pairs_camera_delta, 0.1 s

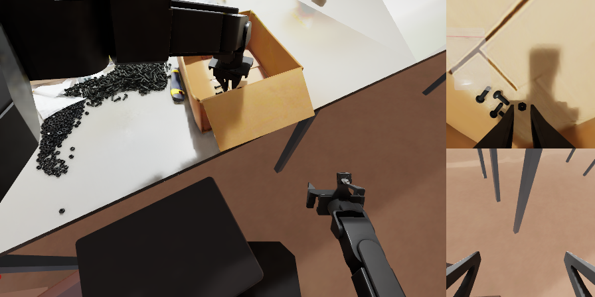R 320 116 611, 11 -44 89, 99 -4 -15, 99. L 22 -174 576, 1 50 87, 94 28 -17, 19. Base. Camera 455, -1 -50 -87

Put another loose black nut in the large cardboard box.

R: position x=+0 y=+0 z=+0 rotation rx=+0.0 ry=+0.0 rz=+0.0 | L: position x=-2 y=+2 z=-3 rotation rx=-0.7 ry=-0.7 rz=-0.5 grip=-1 | base forward=+0 left=+0 turn_left=+0.0
